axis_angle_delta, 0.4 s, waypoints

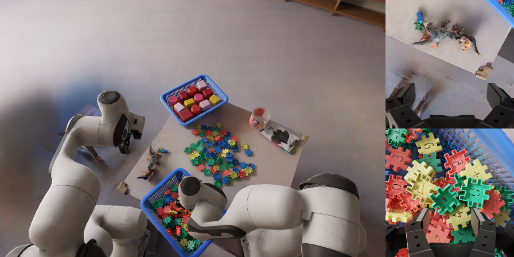R 110 28 116, 0 -1 -100, 2 -100 1, 51. L 333 306 309, 2 2 -100, -100 4 -2, 85. Camera -119 24 1217, 51 1 -86, 4 -100 1

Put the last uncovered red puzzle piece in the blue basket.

right position: 15.5 -2.9 3.3; rotation: 0.01 -0.01 1.00 28.6; gripper: 5.1
